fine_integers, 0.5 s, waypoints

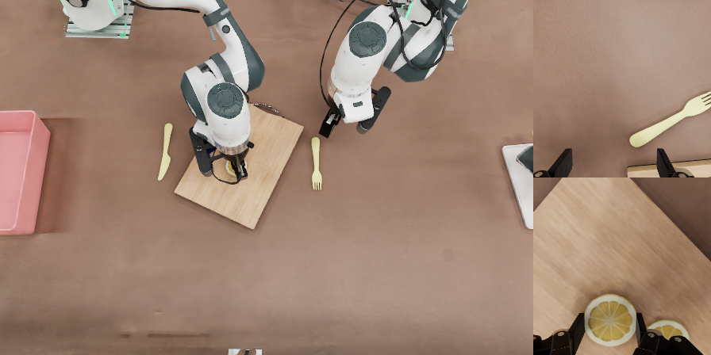R 503 -50 35, 0 0 -100, -95 -32 0, 57. L 399 207 100, -1 1 -100, 86 -51 -1, 88. Camera 896 21 1057, -33 1 -94, -2 100 2
50285,-5019,3465,25529,-18298,-89,5665,39865,20729,9955,-27231,-15469,45,8761

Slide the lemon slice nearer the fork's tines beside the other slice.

50638,-5077,3388,25558,-18200,71,1696,39864,20726,9955,-27253,-15446,43,8829
